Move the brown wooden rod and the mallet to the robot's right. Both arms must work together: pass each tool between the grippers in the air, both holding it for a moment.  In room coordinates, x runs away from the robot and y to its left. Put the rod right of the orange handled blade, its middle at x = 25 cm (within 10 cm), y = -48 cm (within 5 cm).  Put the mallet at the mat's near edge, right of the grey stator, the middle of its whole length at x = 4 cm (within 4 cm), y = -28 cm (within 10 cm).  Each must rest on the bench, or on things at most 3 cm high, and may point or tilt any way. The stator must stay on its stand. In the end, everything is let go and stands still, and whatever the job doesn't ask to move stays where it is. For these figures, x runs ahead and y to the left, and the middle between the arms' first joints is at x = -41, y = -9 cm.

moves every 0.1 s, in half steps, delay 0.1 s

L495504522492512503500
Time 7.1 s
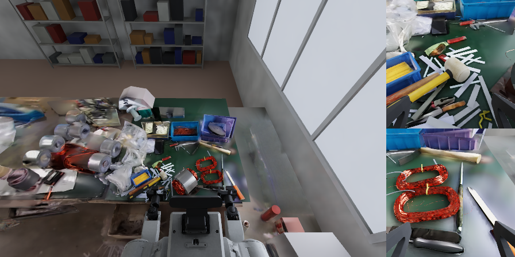C547 R561799376499534594600502500089e555791217 L436800377497535594600504502089e441791219

L489512543483522506500
L480508558479532511500
L472502561478534514500
L481510555473540513500e357494599
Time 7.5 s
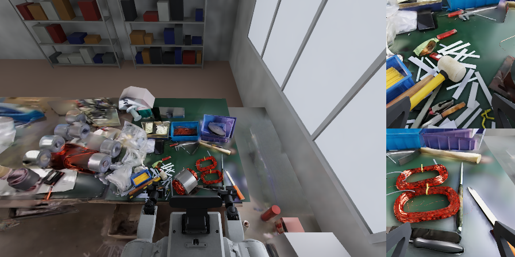C547 R561799376499534594600502500089e555791217 L435801385513547588598508481089e426793229

L478514555469542515500e347480610
L479514556468544516500e338466621
L477516557465548516500e330448636
L475520561461552518500e326430650
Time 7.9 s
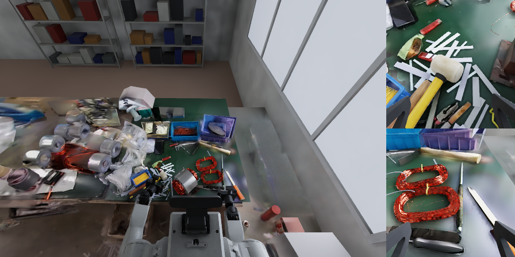C547 R561799376499534594600502500089e555791217 L435804391528560575591509459089e405790245

L470522564460554519500e324412666
L465526570456558521500e332396682
L461532575455560522500e344382698
L457540573456556524500e371386691
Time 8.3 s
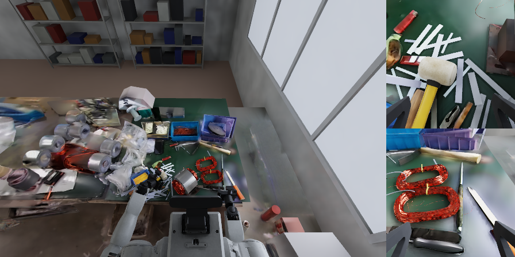C547 R561799376499534594600502500089e555791217 L437809397540572557578507437089e389783262

L456548571457552523500e399392682
L453538556465540520500e423410647
L451526546473530517500e442428613
L451514539483520514500e458444582
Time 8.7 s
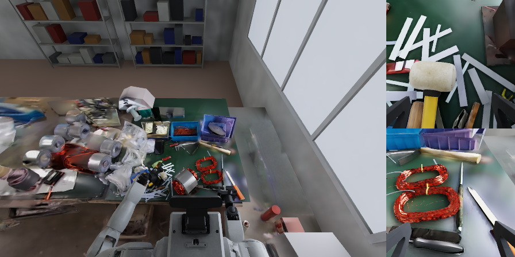C547 R561799376499534594600502500089e555791217 L437814401544580540566501425089e380775276

L456500531490510511500e471460552
L469490525
L489492512
L502504499
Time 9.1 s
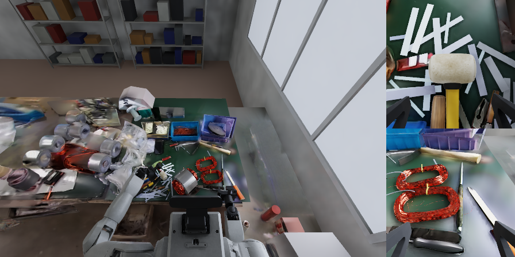C547 R561799376499534594600502500089e555791217 L431814406541585533561502421089e374769285

L505506497
hold
hold
hold
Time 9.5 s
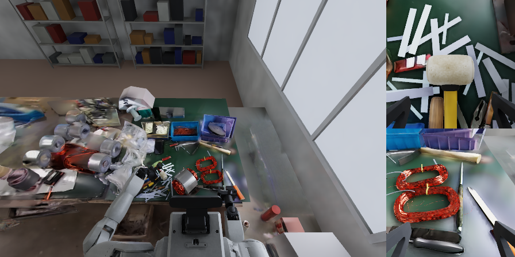C547 R561799376499534594600502500089e555791217 L432815406542585533561501420089e375769285

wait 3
L510514508
L521528518
L530542524
L534542530
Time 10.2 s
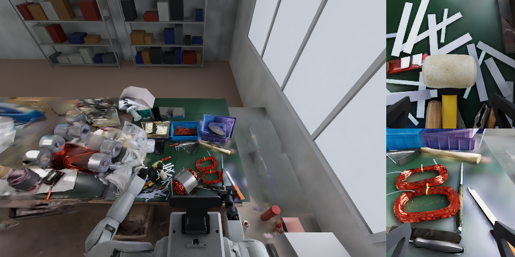C547 R561799376499534594600502500089e555791217 L433820407541585531561500421089e377771287

L525532527
L516524521
L510514515
L504510514
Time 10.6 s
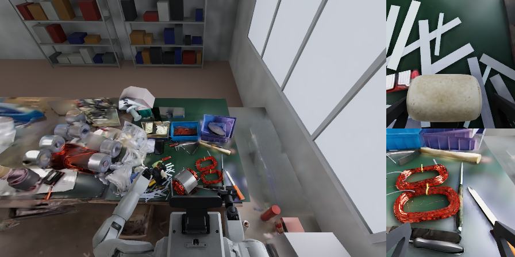C547 R561799376499534594600502500089e555791217 L439828410542585531561499420089e383775290

L502502511503500501460
L501496509503500501460
L502494506502500499460
L502496503502500499460
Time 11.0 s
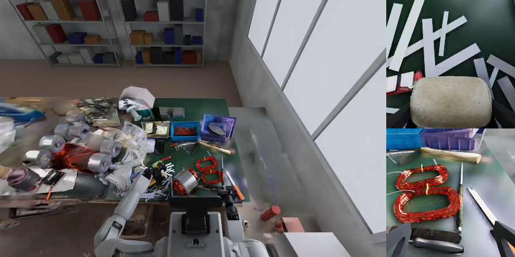C547 R561799376499534594600502500089e555791217 L438829412541585532561500421066e384775290

L502496503500500500460
L504496502500502500460
L502496503
L499496503
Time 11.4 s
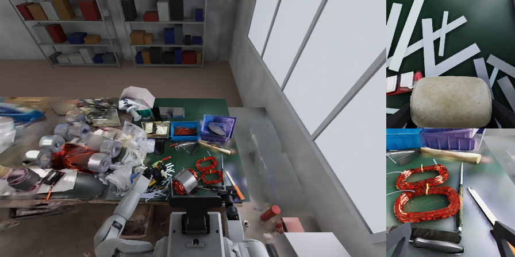C547 R561799376499534594600502500089e555791217 L438829412542585532561500421066e384775291

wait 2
L501480502
L501462502
L504422500
L498386501
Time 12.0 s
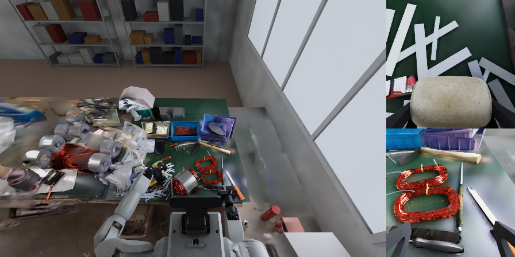C547 R561799376499534594600502500089e555791217 L441825410542586530560498420066e383774290

Re518500498 L510362489505498485490
Re521500499 L525360477507500470490
R493476493503486508475 L542386451503502457490
R483454485504474517475 L556412435500506452490
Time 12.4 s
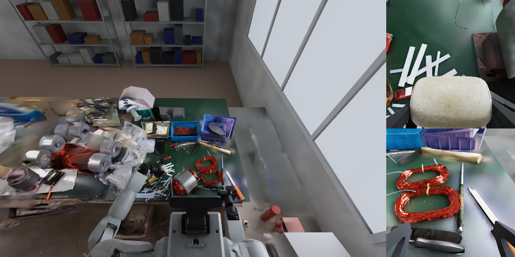C547 R560799376497534594600504502083e558790217 L444798409554577535560494420066e379772288

R477444475504464524487 L564432430498506449490e515528443
R471454469503460527500 L567430438500506448490e523532447
R467464467504458528500 L560428445501504450490
R468470468506458527500 L554430451504502450490
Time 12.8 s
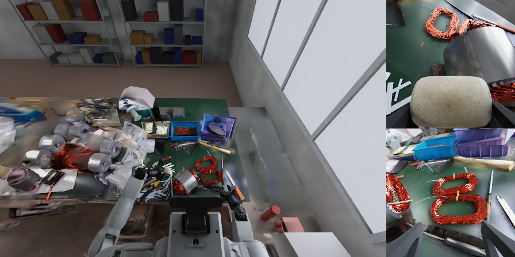C547 R554788371467527590594521528063e568789215 L456782397578554532552474418066e383777278

R469472470506456527500 L565434446503506446490
R470476472503458527500 L569440441502508444490e553540449
R470480476503458527500 L569440444501506447490e554536451
R469478477504458528500 L563438447502504448490
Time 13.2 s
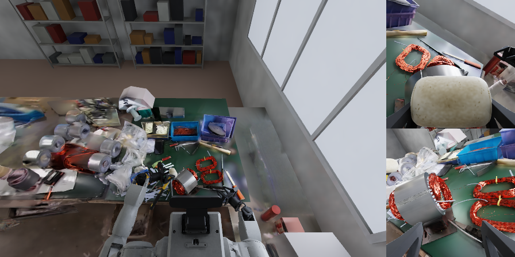C547 R546781363432512573570540559063e580787217 L470768386594517530535458416066e396787267

R471476481506458527500 L566434451504502447490
R468474480506458527500 L577434446502504444490
R462476482504458528500 L588434441502506444490e597536452
R460474483505458530500 L594434442504506443490e603530453
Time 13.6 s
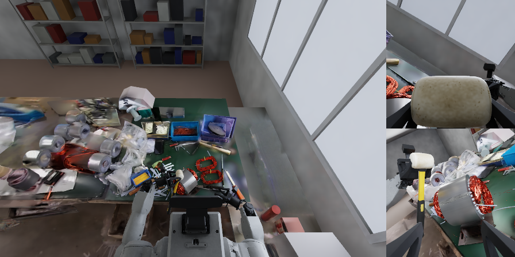C547 R539777358414495552543549576063e588787222 L482757378595487529520451415066e411794259

R453472483507458529500 L600442448504504450490
R450470485506458527500 L604448454502504456490
R446472494504470521500 L586460471501502468490
R447474503503482512500 L566472484502502482490
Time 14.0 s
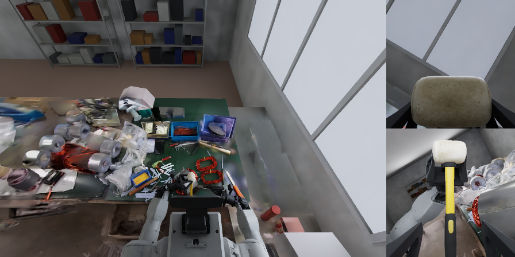C547 R529771354406475524508551586063e591790233 L503748369588460526503449414066e429798253

R470484505502492506500 L524484496503500493490
R491492504 L501490502
L494492502
L496494498
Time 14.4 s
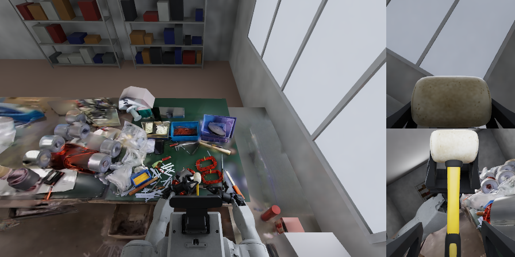C547 R523768355406471518501549587063e590792238 L509747368586456526500450414066e436799252

L496494498
L496492498
L496494498
L498494497
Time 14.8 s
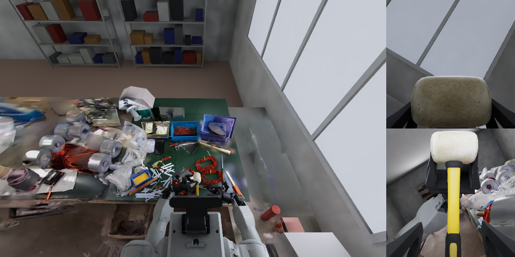C547 R523768355406471518501549587063e590792238 L508746368586455526500450414066e436799252

L499496498
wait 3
R480492506499498498493
R462484511498496494493
R439472516502496492500
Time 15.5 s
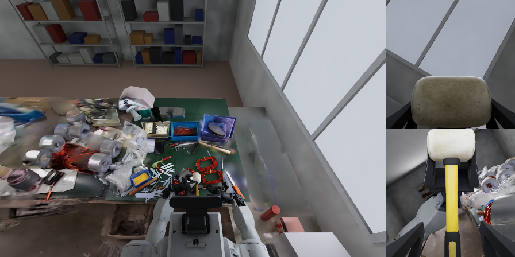C547 R521769355406472517501552586058e589792239 L508746367586455525499450413066e436799252

R428460521505496492500
R434464516504496495500
R445474511
R473484510503500501460
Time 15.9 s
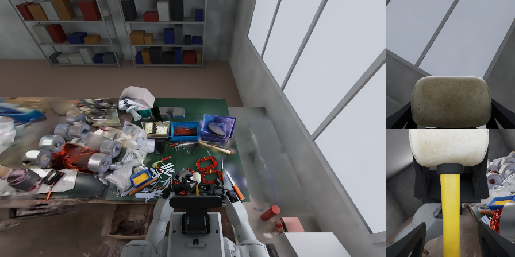C547 R507763358404477514500551586056e586794246 L508746367586455525499450413066e436799252

R492490505501502502460
R498496501501502502460
R498498501500500500479
R498498501500500500480
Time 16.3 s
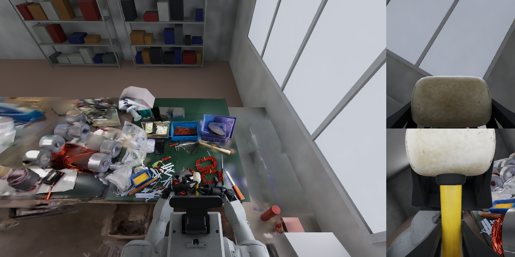C547 R506762358404476514500551586021e584795247 L508746367586455526500450414066e436799252

R498498501500500500480
R500500500500500500480
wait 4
L502500499500500500525
L502500499499500498525
L500500500500500500522
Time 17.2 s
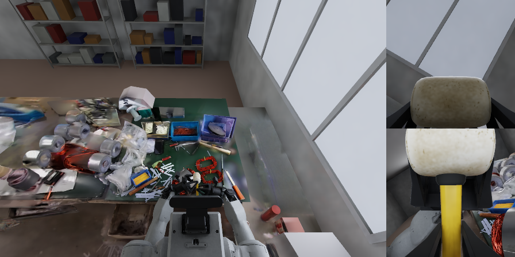C547 R506764359404478515502551586021e584795247 L508744367585453525498451413086e436799252

R499492498 L502510503
R501492497 L502512503
R501492497 L501510502
R499492498 L501508502
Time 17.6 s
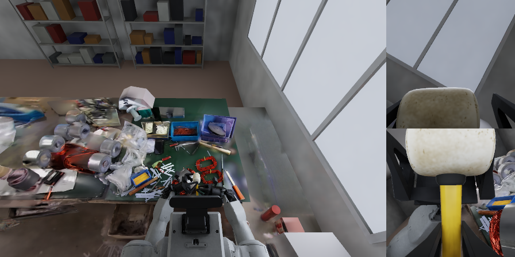C547 R506764359404478515502552585021e584795246 L508744367585453525498451413089e436799252

R526500495 L477520494
R551508491 L454530487
R577526493505498485490 L413550487497500514500
R556530498504498481490 L440538491495500515500
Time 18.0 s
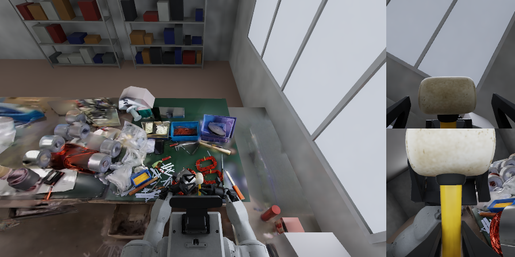C547 R514765357403478514501550586021e589793246 L500748366586455525500451413089e430798250

R558532498506496472490 L425542494495500522500
R540516500504496481490 L457524492497502514500
R545526504507492470490 L437530495498502523500
R530518507506494477490 L448528500497500521500
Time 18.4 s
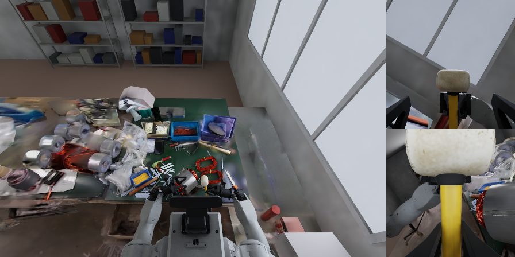C547 R523770357401494511507547588021e602788247 L488754366591467526507450414089e417795247

R541526509508492469490 L421538499495502532500
R549534514511492457490 L397548502493502545500
R556544516511490447490 L379558504494502556500
R555540522513490446490 L371560507493502564467e345416510
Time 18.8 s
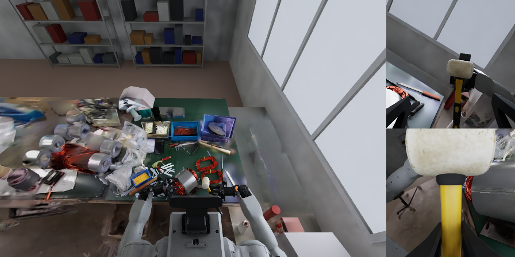C547 R531778359402520505513538591021e615781254 L472761367596490526518451415089e401788248

R546540520512488449490 L371560507492502565467e344402513
R542542521512488449490 L367564507491504570480e342388516
R543542522512490449490 L358568508489502576500e339372520
R541544526515490450490 L348570512490502580500e340356525
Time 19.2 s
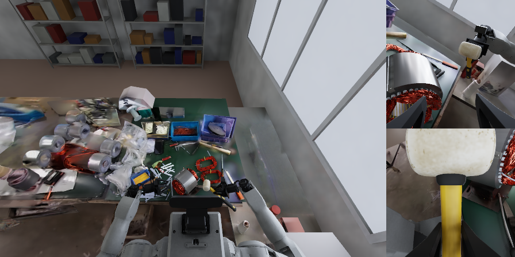C547 R538788361415553499515526595021e628771264 L456769367595519525531455416055e381776249

R540544529517490449490 L341570515489502586500e343342530
R534546530515492450490 L333576515489502590500e349330535
R531550533515492450490 L323578517490502595500e355318541
R520558535517492449490 L314582518487502599500e364308547
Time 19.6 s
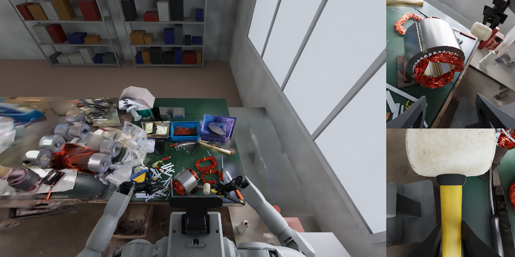C547 R543800364438579498513513598021e634764274 L441777369585547523542464417055e365761252

R515564538517492449490 L306584520488504603500e375302554
R499574539512494464490 L294590521487504606500e388300563
R482584538509498477490 L282594524489504609500e400300569
R468578528508500490490 L271606524488504610500e416310576
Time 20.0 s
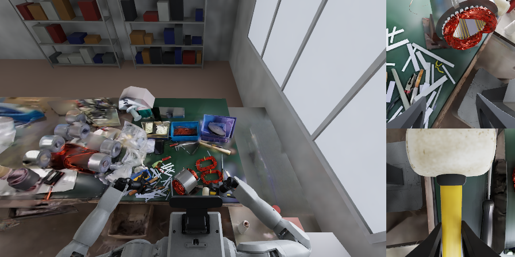C547 R543814367460592500509504600021e632763282 L425785371568570521551475418055e354746257

R466568517 L260612526488504610500e433336577
R479544511 L260618531489502605500e456384571
R493534514 L268612538495502596500e478434562
R499524513 L315598538497500573500e496482545
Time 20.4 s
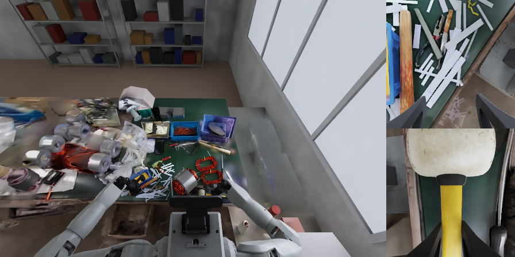C547 R537827369462593501509503600021e625770284 L399804372530594514556494417055e347731265

R499522510 L369594530499500553500e507518533
R500514507 L420564520499500532500e510522522
R500510507 L461530518501498516500e506516513
R499506510 L491502513
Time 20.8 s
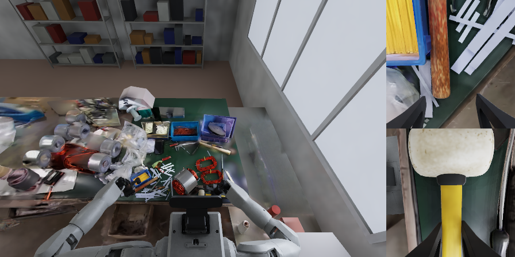C547 R537828369462593501509503600021e625771284 L383817374508599512556506417055e347731269

R500506512 L501490509
R500506512 L498494504
R499504510
R501506509
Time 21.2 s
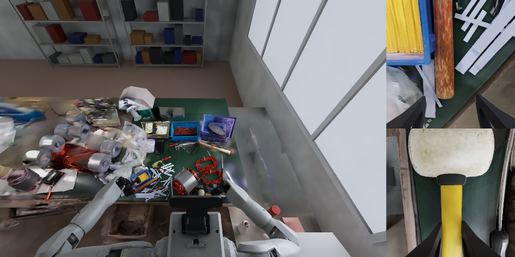C547 R537828369462593501509502600021e624771284 L383816376508599513556506418055e347732269

R501506509
R500506507
R501504509
R500504507
R500504507
R500504504
R500504504
R502504506
R502502506
R502502506
R502504506
R502504506
R502502506
R502502506502502499526 L500520507
R502504506502502499526 L498538516
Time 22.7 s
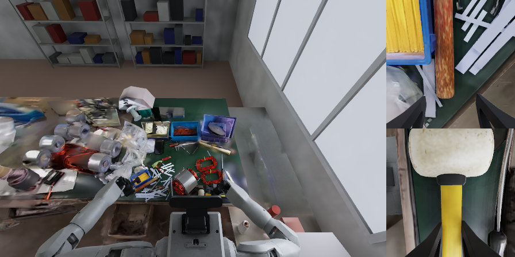C547 R536828370462592502509502600022e624771284 L382816376507599513556507418055e348732270

R511478502502502499522 L502556518
R527450490496500498505 L509566511
R542418495 L505560504
R549402499 L503548501
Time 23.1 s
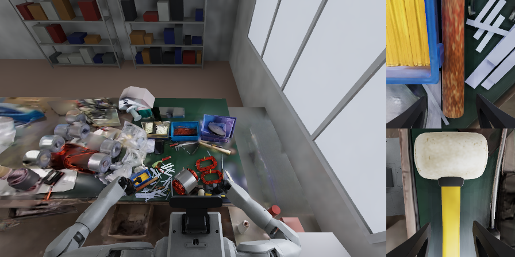C547 R538821370461592503509500600045e627768284 L383827379508599514556507418055e351740272

R539410501 L502530503
R528428499 L500518507
R517464494e511488498 L499508506502498499460
R508486495e501500494 L499504503500498500460
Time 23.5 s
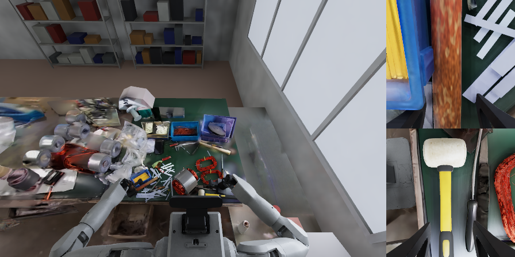C547 R543806372462592505509498600045e632762286 L383831379508599513557506418048e353744272

R503504491 L497506499500500500460
R501506487 L499504498500500500473
R505502492 L498506497500500500473
R506500494 L498506497500500500473
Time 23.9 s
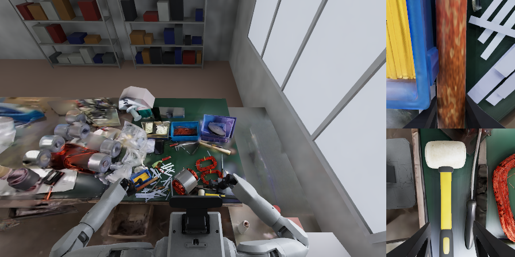C547 R543805371462592505509498600045e632763285 L383831380508599514557507418028e353744272

R505500497 L498504497
L499504498
L499504498
hold
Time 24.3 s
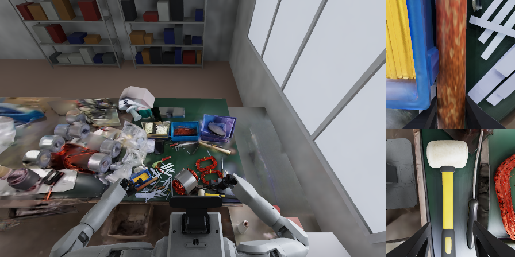C547 R543805371462593504509500600045e632763285 L383831380508599514557507418028e353743272

L501484494
L503466491
L516430485
L524394489
R498476497498504516519 L554380491501504490490
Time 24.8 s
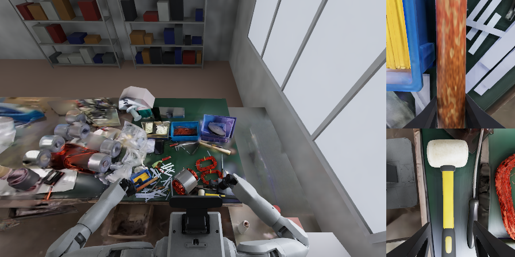C547 R543805371462593504509500600045e632763284 L386821377508599513558506419028e350738270

R493454493495508529519 L576384489501504483490
R492448488494508539510 L600404478500506471490
R485454481493508545500 L614420470499506462490
R482462476490510547500e475540435 L619438464497506454490
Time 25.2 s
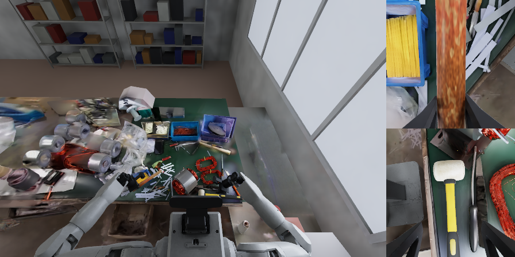C547 R543794370440580504515507599063e632765277 L403798376526595515558497418028e347731269

R479466478491510549500e463548436 L622442464499508451490e501506483
R474468479491510549500 L624446467500508448490e506518484
R477470479489510550500 L619446471501506450490
R479468482491510549500 L615446478501506450490
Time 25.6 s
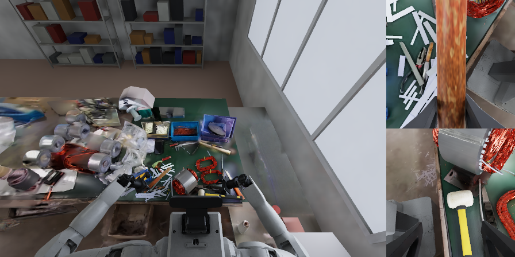C547 R539784367417555504517518597063e625773266 L426787370557581513550478417028e349735265

R480468487491512549500 L621450474500506445490e531564485
R478468488492512550500 L623454473500506445490e535566487
R478468488492512550500 L618450476504506447490
R478468488491512549500 L618450481504506447490
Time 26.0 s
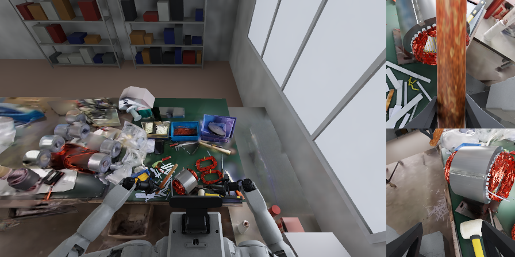C547 R536777365404525510517530594063e614782256 L448780365583555511536461415028e356749262

R478464488492512550500 L624446482503506446490
R477462491492512550500 L632444479502506444490
R477462491492512550500 L638442478504506443490
R475460495492512550500 L645442478504506443490
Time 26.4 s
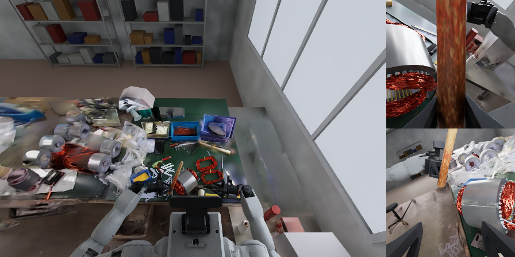C547 R533769363401496516513539591063e600789248 L468773362595528509522453415028e367764261

R473456496492512550500 L645444481504504447490e609598506
R483474499495508529500 L612452485505504459490e585572507
R477472501495510529500 L613452487505504463490e589566512
R473460503495512537500 L611458491504502469490
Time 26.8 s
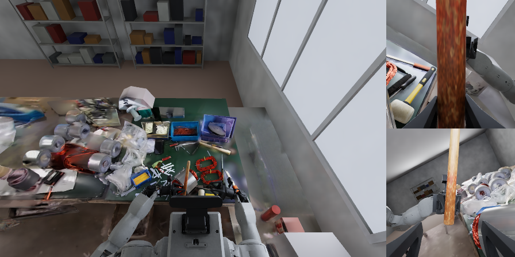C547 R529763362408469523506547588063e581795242 L493767358600498506505448414028e385780261

R474462500496508531500 L573468498504500481490
R465470501497504521500 L552474500505502490490
R466468510498506516500 L546484501504502495490
R477476508499504510500 L533484503
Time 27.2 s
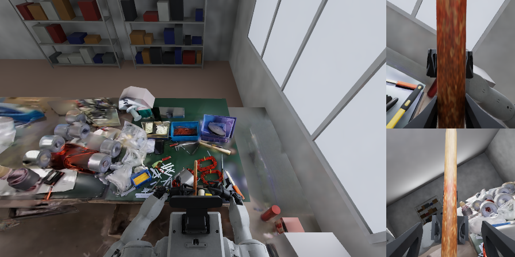C547 R523756362416454529502551586063e571797239 L506764358599490507501449414028e395787262

R487488501 L516484499
R500496504 L503488498
R503496505 L497490499
R499498503 L499490498
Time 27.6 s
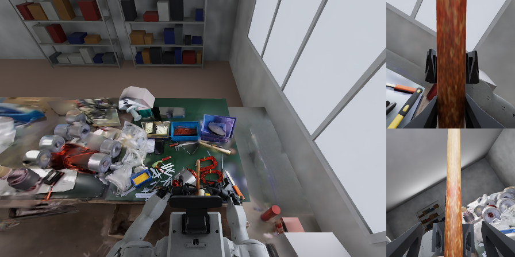C547 R521755362417452528500551586063e567797239 L508764357599488506499449414028e398788263

L501492497
L502496499
hold
hold
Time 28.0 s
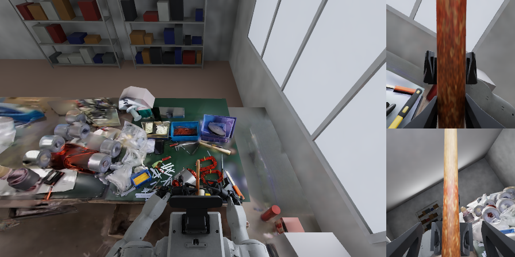C547 R521755362417452529501551586063e567797240 L508763357599488506499450414028e398788264

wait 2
R483486506500500500492
R464472514500500500492
R443456518
R433450522
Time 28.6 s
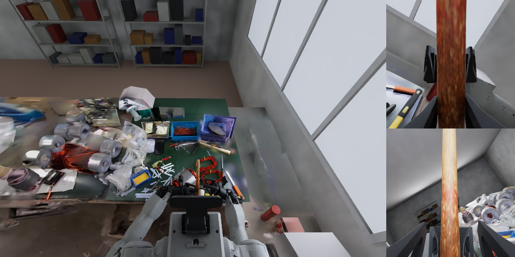C547 R517752364417453529501551586055e565798242 L508763357599488506499450414028e398788264

R441456519
R453464516
R475482509501500502460
R492494503501500502460
